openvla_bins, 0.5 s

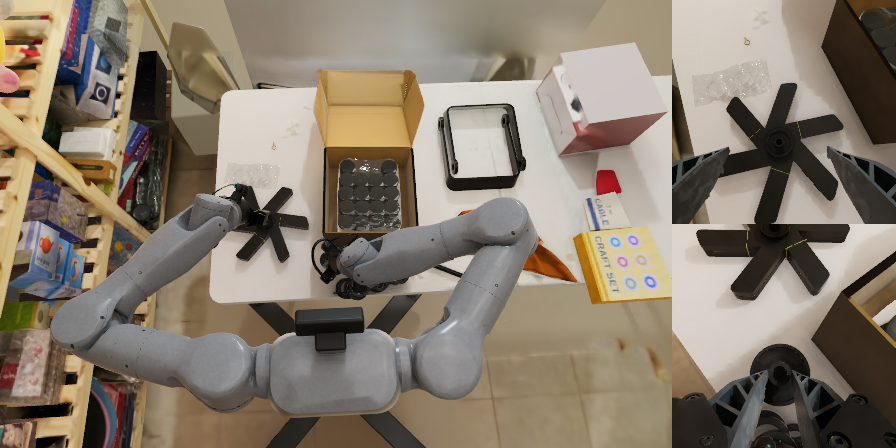R -17 100 1248, -33 4 94, 63 -74 25, 18. L -230 -37 1216, 18 -12 98, 94 32 -14, 82. Camera 1314, -2 -34 -94

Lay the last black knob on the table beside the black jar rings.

129 139 163 128 128 128 0 128 128 128 128 128 128 254
